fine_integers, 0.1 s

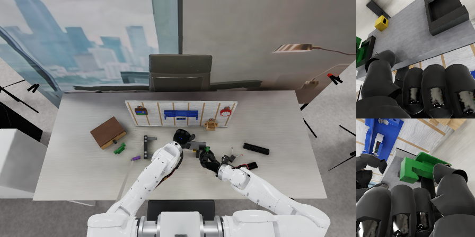R 386 -150 99, 87 -9 -49, -12 -99 -3, 8, tips -10 -139 188, -4 -151 185, -19 -118 105, -9 -115 98, 5 -116 88. L 425 -63 148, -5 -50 -87, 99 -11 1, 12, tips -12 145 196, -9 160 188, -13 122 113, 1 121 103, 13 122 90. Camera 22 -5 1233, 45 1 -89, -2 -100 -2
38592,-15029,9853,26721,-1855,15721,799,-988,-13860,18762,-390,-15150,18522,-1907,-11754,10455,-854,-11538,9835,474,-11624,8798,42495,-6340,14837,20400,18227,-5382,1211,-1193,14535,19596,-896,16014,18814,-1295,12178,11325,132,12099,10277,1329,12199,9048

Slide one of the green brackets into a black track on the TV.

38716,-14466,9848,26730,-2015,15730,0,-1015,-13880,18760,-391,-15155,18526,-1910,-11756,10453,-854,-11538,9834,473,-11624,8798,42496,-6339,14837,20408,18221,-5384,0,-1199,14531,19599,-900,16022,18820,-1297,12179,11322,121,12105,10265,1323,12203,9040
